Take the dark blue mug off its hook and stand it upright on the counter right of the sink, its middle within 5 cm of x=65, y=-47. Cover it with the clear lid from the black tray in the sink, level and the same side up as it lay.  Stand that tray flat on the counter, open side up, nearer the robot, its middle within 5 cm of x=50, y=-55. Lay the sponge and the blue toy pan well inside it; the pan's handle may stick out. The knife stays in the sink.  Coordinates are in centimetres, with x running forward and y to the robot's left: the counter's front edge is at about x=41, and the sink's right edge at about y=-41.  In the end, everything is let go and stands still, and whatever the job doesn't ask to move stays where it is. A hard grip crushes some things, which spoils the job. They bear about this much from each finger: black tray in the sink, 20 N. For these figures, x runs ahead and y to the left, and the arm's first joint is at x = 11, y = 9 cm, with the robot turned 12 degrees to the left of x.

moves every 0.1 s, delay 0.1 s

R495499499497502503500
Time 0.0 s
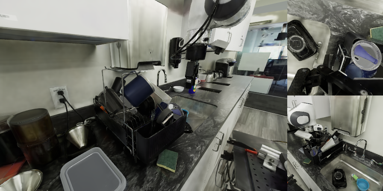C520 R551536367496600492446491416088e640424301

R490497498495504505500
R482495497491507510490
R475492498488508514490
R468490499485510517484
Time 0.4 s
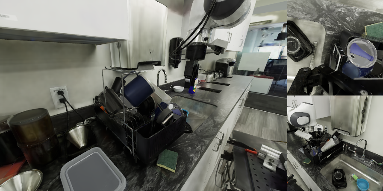C520 R546534365485598483441478422077e640424303

R464489499483511519492
R461488500482512520486
R460488500482512520493
R460488500482512520486
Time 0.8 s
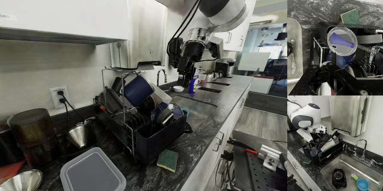C520 R537531363466589471439455435062e639424305

R460488501482512520492
R460488501482512520486
R460488501482512520492
R463489501483511519485
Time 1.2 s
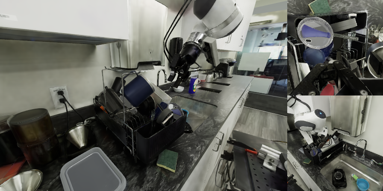C520 R525528362441571461444430457044e635424310

R466489500484510518490
R472490500487508515493
R476490500489506512500
R484492501493503508500
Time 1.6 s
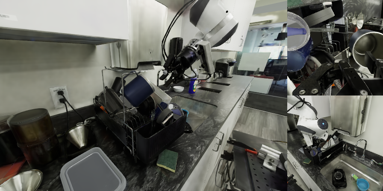C520 R518526361429558459450418471036e632424312

R490493501496501505500
R494495502498500503500
R496495502
R496495502
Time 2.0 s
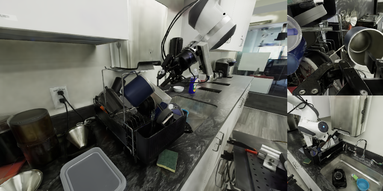C520 R516525361427555459452416474036e630424313

R496495502
R497497502
R498499501
hold
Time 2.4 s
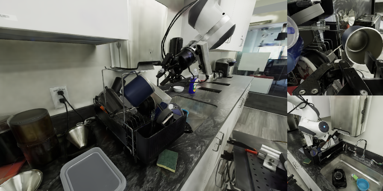C520 R516524362426553458454415474036e630424314

hold
hold
hold
hold
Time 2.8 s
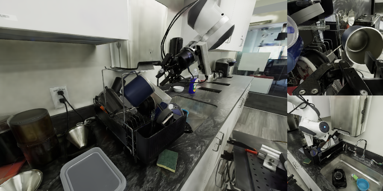C520 R515525362426553458454415474036e629424314

hold
R492510494501504499500
R483521488502509498500
R482527486503510497500
R480533482503508496500
R479533483502506496500
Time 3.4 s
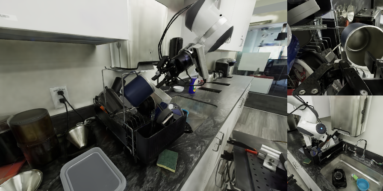C520 R509529359423553463452415478036e626424314

R482528488502504497500
R484525492502503497500
R490517498503502497464
R494510502503502498464
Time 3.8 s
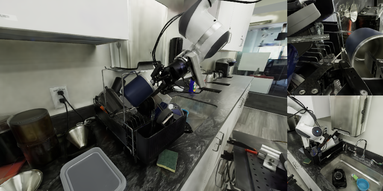C520 R504535354423554465451416479033e621425315

R498505504503502498468
R500503504502502498478
R500503503502501498488
R500502501502501499494
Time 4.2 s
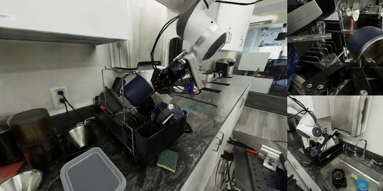C520 R503536355423555466450416479006e620425315

R500502499501500499495
R500501499501500499495
hold
hold
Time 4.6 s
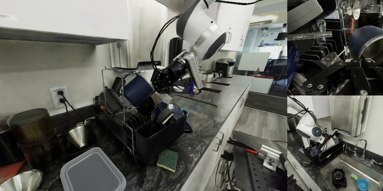C520 R503536356423555467450417478006e620425315

R500501498
R501501498
R502496503503494495495
R504491509506487491495
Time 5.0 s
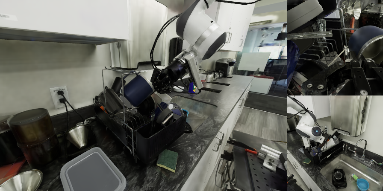C520 R503536356424556467449417477006e620425315

R505487513508482487495
R505484515508480485495
R505482514507480484495
R506482516507480484495
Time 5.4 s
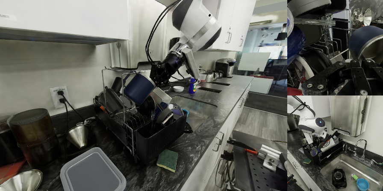C520 R505532359440570462445429457006e619425315

R510479514508486482495
R514476512510492480495
R522474502511497481495
R530473492510499483495
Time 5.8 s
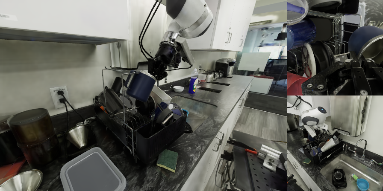C520 R506528363459584465439446441006e620425315

R536477481506500488495
R539481477503501492495
R540487476500502495495
R535491481499502497495
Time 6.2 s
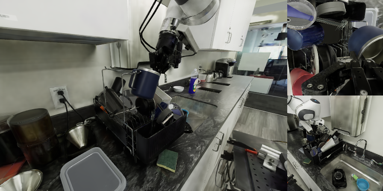C520 R512523357467590472435457437006e627424311

R532494482498501497495
R529495486498502497495
R527495489499502497495
R525495490499502497495
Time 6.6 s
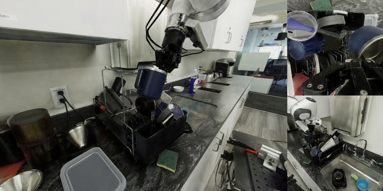C520 R516522353468591472435458437006e632424308

R524494491499502498495
R523494492
R523495493
R523495494499502498495
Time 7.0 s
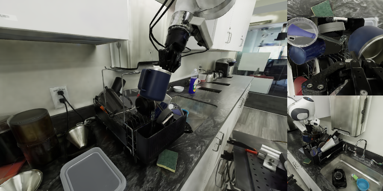C520 R519522350469591473435459436006e635424307

R521495496499502498495
R518495499499502498495
R516496500499502498495
R515496502499502498495
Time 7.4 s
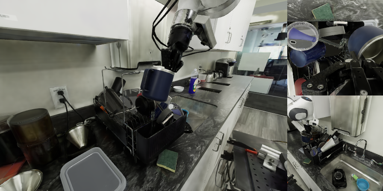C520 R520521349469591473435459436006e637424306

R515497502498502498495
R514497502498502498495
R513497501
R510497500
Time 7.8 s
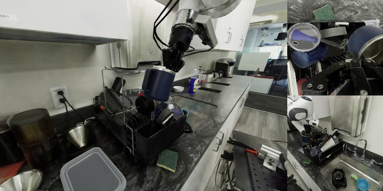C520 R522521350470591473433460437006e639424306

R506497499
R503499499
hold
hold
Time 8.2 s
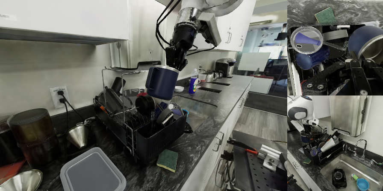C520 R524520349470591472433459438006e640424305

R498501500
R498501500
R497501500
R497501500
R497501500
R498501501
R498501501
R498500501
R498500501
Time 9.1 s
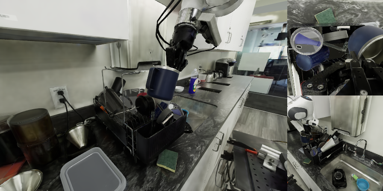C520 R524521349470591472433459438006e640424305

R498499501
R498499502
R498499502
R505498508
R511498515
R526497528
R539496538501499500495
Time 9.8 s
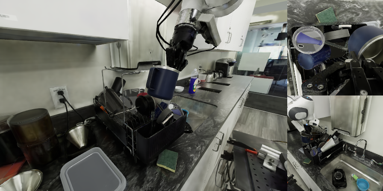C520 R527521354470592473432460439006e641424306

R554494550
R564491557501499500495
R570491561501499500495
R571493562501500499495
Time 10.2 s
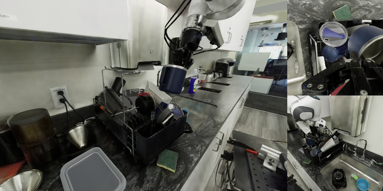C520 R542520370471592474431461439006e643425306

R568498562502501498495
R565502563502503498495
R562508565502505497495
R560513567501506496495
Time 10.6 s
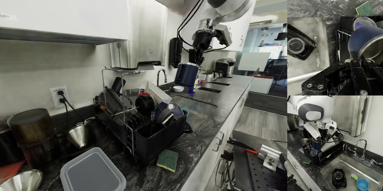C520 R562520390471593478427464442006e644425308

R558519569501508494495
R557522571501509493495
R555525573501510493495
R554527575502511493495
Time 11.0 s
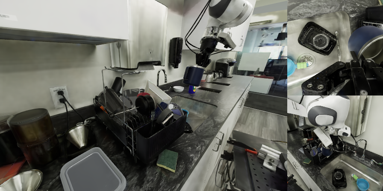C520 R583527413474595483418470452006e636425316

R552529577502512493495
R550530579503513494495
R550531580503513494495
R550532581503513494495
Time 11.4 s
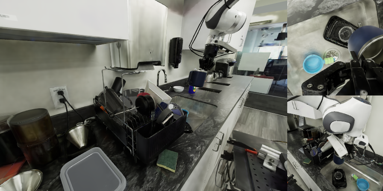C520 R598533431479597488410476463006e627428327

R551532582503513494495
R552533583503513494495
R553533584503513494495
R554534584503513494495
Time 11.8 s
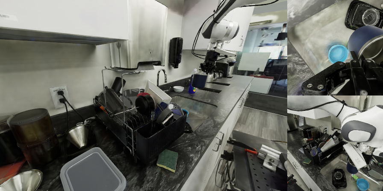C520 R614541453484599494404483477006e617436343

R554534583503513495495
R553535582502513495495
R551536580501513496495
R550536578501514496495
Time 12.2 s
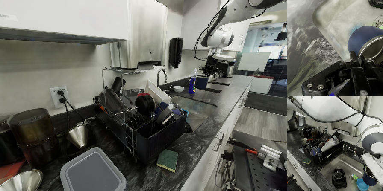C520 R633550478492600501401492492006e614453363

R543540571500512498495
R537544564500511499495
R527548551500508500495
R520551541500505501495
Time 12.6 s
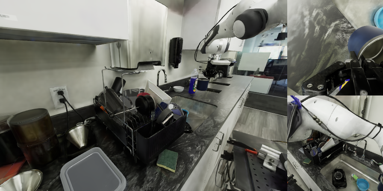C520 R644559493497600503400497501006e619468375

R513551532500503503495
R510549527499502504495
R507540519500502504495
R506532514500502504495
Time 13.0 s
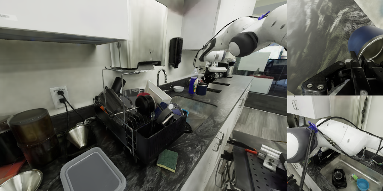C520 R648575501498600502400498502006e624484382

R504524509500502504495
R502518506500502504495
R502511504500502505495
R502507502500502505495
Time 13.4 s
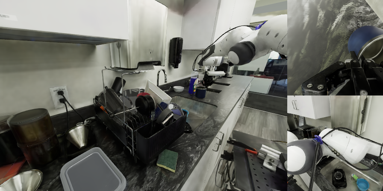C520 R648580502499600502400499502006e626490384

R503504501500502505495
R503503500500502505495
R503503500500503505495
R503503499500503505495
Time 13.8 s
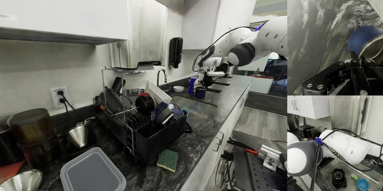C520 R648580503498600503400498502006e627491384

R503503499500502504495
R502502499500501503495
hold
R498500500
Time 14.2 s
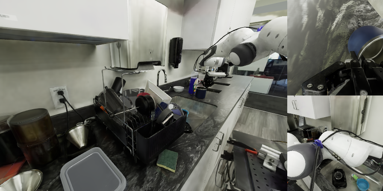C520 R649581503495600503400495504006e629492384

R498500500
hold
hold
hold
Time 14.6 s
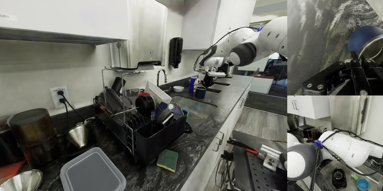C520 R648581503494600503400494504006e629492384

hold
R500500499500499500524
R500500499500499500524
R500500499500500500522
R501501499500500500513
